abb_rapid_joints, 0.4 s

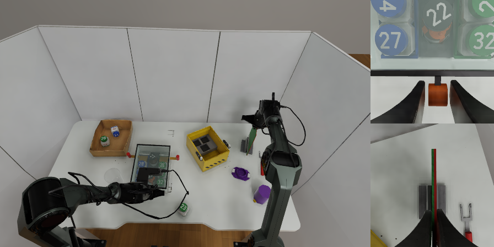R joints -9 125 -115 -4 62 9, 525 -403 180, 34 -11 -93, -28 -96 1, 4. L joints -53 98 -39 39 29 -86, 226 107 85, 37 -1 -93, -4 -100 0, 25. Camera -103 -45 923, 65 -1 -76, 1 -100 2
T_ROB_R: MoveAbsJ [-9.5,125.1,-114.8,-4.0,61.6,8.8], vmax, fine, tool0;
T_ROB_R: g_MoveTo 4.0;
T_ROB_L: MoveAbsJ [-53.1,97.9,-39.4,39.1,29.1,-86.2], vmax, fine, tool0;
T_ROB_L: g_MoveTo 25.4;

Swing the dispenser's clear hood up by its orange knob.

T_ROB_R: MoveAbsJ [-9.7,126.4,-115.6,-3.2,62.2,8.5], vmax, fine, tool0;
T_ROB_R: g_MoveTo 0.0;
T_ROB_L: MoveAbsJ [-53.1,97.9,-39.3,39.2,28.9,-86.3], vmax, fine, tool0;
T_ROB_L: g_MoveTo 0.0;
